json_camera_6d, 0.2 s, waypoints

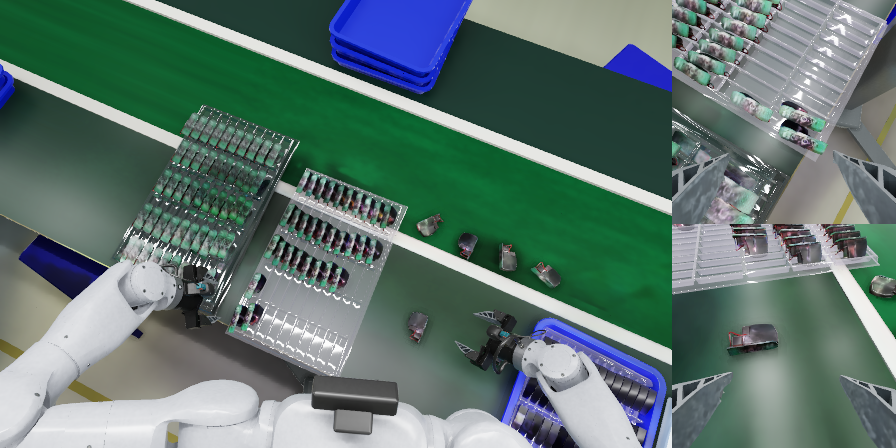R 326 260 1131, -54 -17 82, 62 -74 26, 82. L -293 184 1099, 38 24 89, 16 93 -32, 82. Camera 1258, 1 -35 -94
{"right": {"position": [0.326, 0.260, 1.131], "rotation": [-0.569, -0.646, -0.509, 0.616, -0.745, 0.256], "gripper": 0.082}, "left": {"position": [-0.293, 0.184, 1.099], "rotation": [0.909, -0.269, -0.319, 0.162, 0.932, -0.324], "gripper": 0.082}}

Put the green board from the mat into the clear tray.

{"right": {"position": [0.285, 0.278, 1.164], "rotation": [-0.661, -0.561, -0.498, 0.473, -0.827, 0.304], "gripper": 0.082}, "left": {"position": [-0.322, 0.169, 1.075], "rotation": [0.838, -0.483, -0.255, 0.405, 0.862, -0.303], "gripper": 0.083}}
